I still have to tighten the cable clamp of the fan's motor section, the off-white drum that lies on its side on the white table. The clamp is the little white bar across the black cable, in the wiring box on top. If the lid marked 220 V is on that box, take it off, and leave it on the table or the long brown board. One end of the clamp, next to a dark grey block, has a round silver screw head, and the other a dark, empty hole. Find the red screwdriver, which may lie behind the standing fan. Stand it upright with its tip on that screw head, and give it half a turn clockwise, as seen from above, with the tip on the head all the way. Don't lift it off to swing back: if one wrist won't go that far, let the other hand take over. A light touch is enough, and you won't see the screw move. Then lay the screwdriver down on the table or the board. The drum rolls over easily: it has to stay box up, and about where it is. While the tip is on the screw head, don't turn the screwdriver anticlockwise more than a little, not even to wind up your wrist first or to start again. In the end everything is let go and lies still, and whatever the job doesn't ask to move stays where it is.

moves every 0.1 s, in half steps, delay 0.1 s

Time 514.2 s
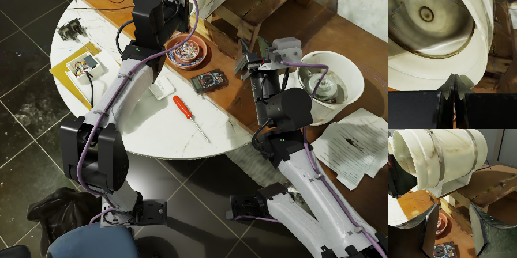C568 R532606349484467593599500517045 L497619391548501588588500452000

L501512506
L500510504
L502508502
L502508502
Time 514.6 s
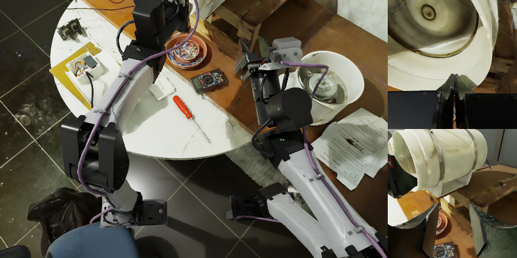C568 R532606349484467593599500517045 L497619391547501588588500453000

L502506502
L502508502
L506508499498500500500
L508506499498498500500
L512508499498496500500
L516506496498494500500
L518506494
L520506494498498500500
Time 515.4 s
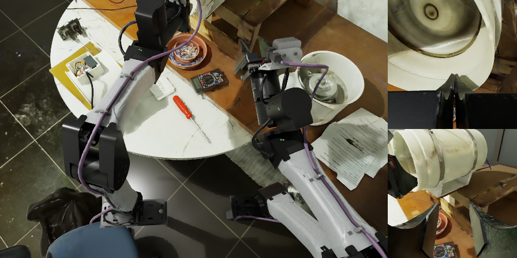C568 R532606349484467593599500517045 L497619392544501590590500456000

L519506492
L517506492498500500500
L517506492
L517506492
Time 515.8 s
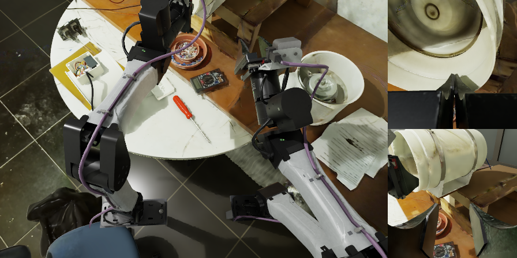C568 R532606349484467593599500517045 L498619392541501591591500459000

L515506492
L515506492
L515506492
L515506492
L515506492
L515506492
L507500493
L500498496
L487494489
L476490480
L458488462
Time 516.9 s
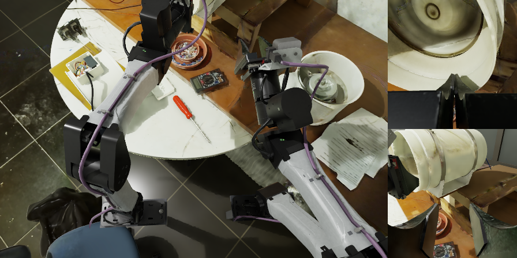C568 R532606349484467593599500517045 L497620392541502591591499459000

L446480441
L430460422504502500500
L419448413508500499500
L391428410516494498500
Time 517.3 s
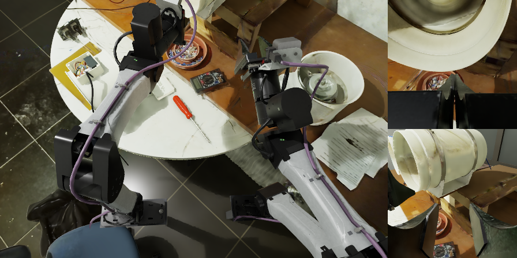C568 R532606349484467593599500517045 L493629382545513588589496455000

L362402409526486497500
L354388404530484497500
L358388401532486499500
L362400401528488499500
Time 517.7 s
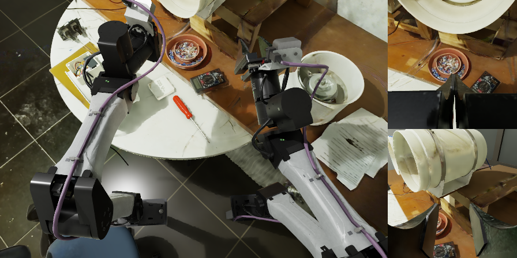C568 R532606349484467593599500517045 L472626368539512591592495461000

L365414399526488501500
L371424396522490504500
L379428393523492506500
L383428391523492506500
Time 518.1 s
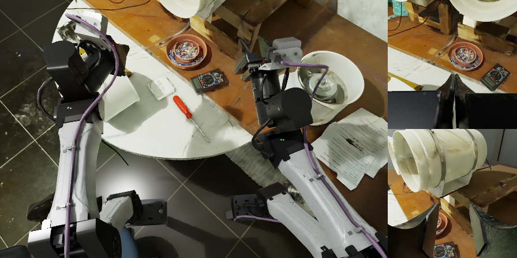C568 R532606349484467593599500517045 L449623355532510594595493469000

L389432390521494508500
L393436390521496510500
L399440389519498512500
L403442389517500514500
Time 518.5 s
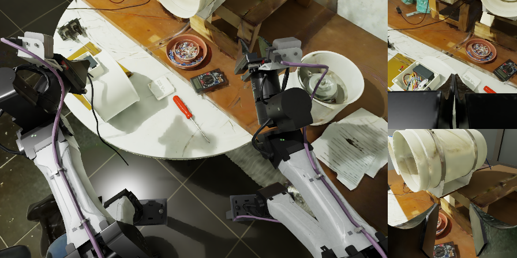C568 R532606349484467593599500517045 L426620340523506597597490477000

L409444390516500517500
L448446423514504519500
L484446457514508523500
L512440481515508527500
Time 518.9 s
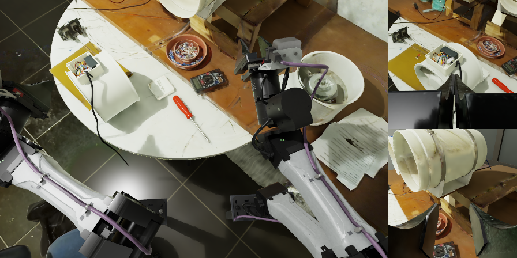C568 R532606349484467593599500517045 L413621327521504598597485480000

L511436485515504529500
L503438488515498529500
L499438488515496529500
L499446490513496527500
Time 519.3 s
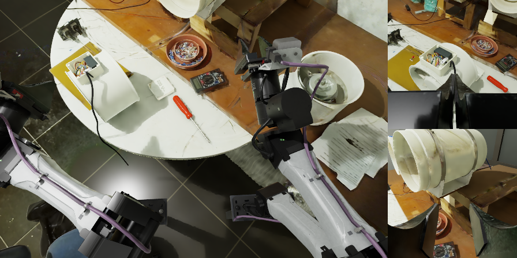C568 R532606349484467593599500517045 L414618327525503597596488475000

L499460492510496521500
L497478494505496514500
L494494497503496506500
L492502499
